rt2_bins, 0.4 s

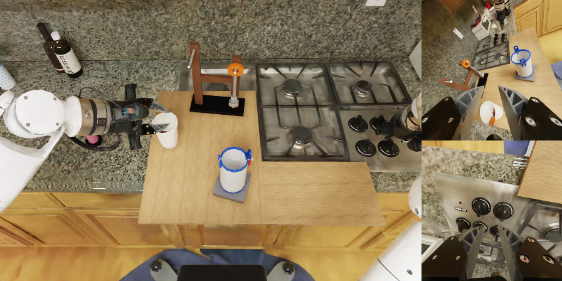R 553 -519 111, 31 -11 -94, -13 98 -16, 27. L 454 141 306, 44 -67 -60, -85 -11 -51, 27. Camera -3 -2 877, 57 4 -82, 3 -100 -3

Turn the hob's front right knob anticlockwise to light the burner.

0 132 114 123 122 128 115 175 128 128 128 128 128 128 169
